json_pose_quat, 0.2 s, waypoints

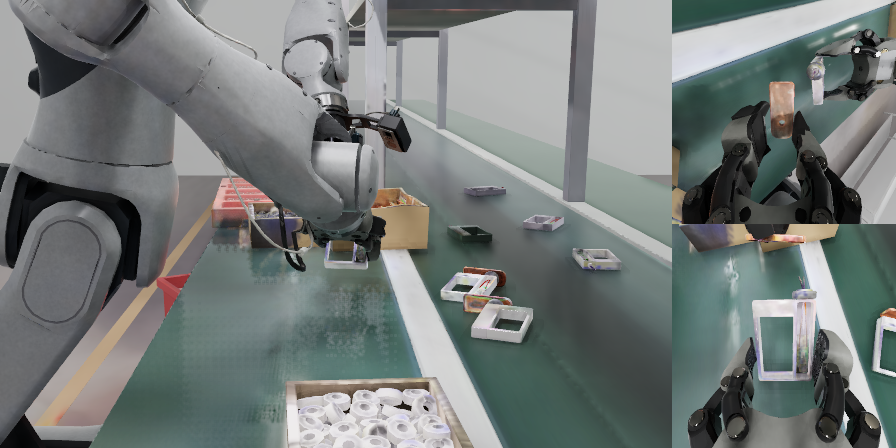R 325 -173 67, 12 87 -48, 99 -14 0, 62. L 324 -57 108, 19 -66 -73, -30 -75 59, 22. Camera 282 -1275 309, 2 98 -19, 100 -2 0
{"right": {"position": [0.325, -0.173, 0.067], "rotation": [0.336, -0.650, -0.564, -0.384], "gripper": 0.062}, "left": {"position": [0.324, -0.057, 0.108], "rotation": [0.338, 0.924, -0.108, 0.143], "gripper": 0.022}}

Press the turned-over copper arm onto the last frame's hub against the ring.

{"right": {"gripper": 0.022}, "left": {"position": [0.349, -0.075, 0.121], "rotation": [0.416, 0.900, -0.022, 0.130], "gripper": 0.000}}
